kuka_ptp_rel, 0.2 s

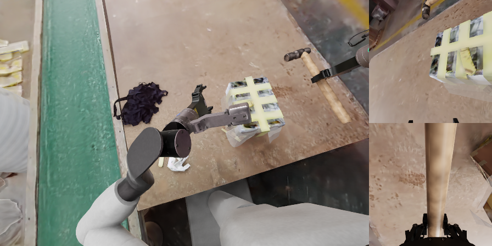R joints 127 68 -120 -99 -15 -64 64, 434 -336 307, 24 2 -97, -8 100 0, 24. L joints -30 48 29 -133 7 50 -49, 429 69 311, 64 -53 -56, -74 -21 -64, 69. Camera 186 164 778, 34 -1 -94, -17 -98 -5

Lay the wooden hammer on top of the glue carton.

R: PTP_REL {A1 0.00, A2 -0.03, A3 -0.06, A4 0.04, A5 -0.13, A6 -0.01, A7 -0.15}
R: GRIP(0.0)
L: GRIP(70.6)
